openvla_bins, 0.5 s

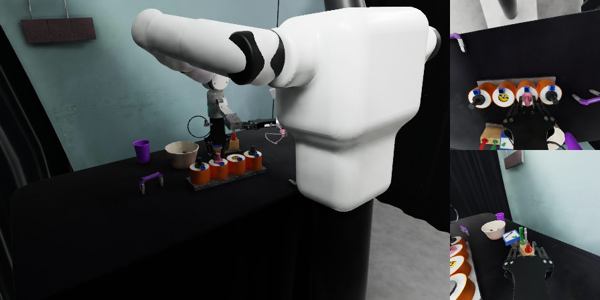R 80 -105 1305, -96 7 28, 23 -37 90, 35. L -23 19 1075, 3 94 33, -89 18 -42, 29. Camera 525, -1 -92 -39

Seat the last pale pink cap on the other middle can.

164 124 153 97 167 106 181 101 103 102 128 128 128 106
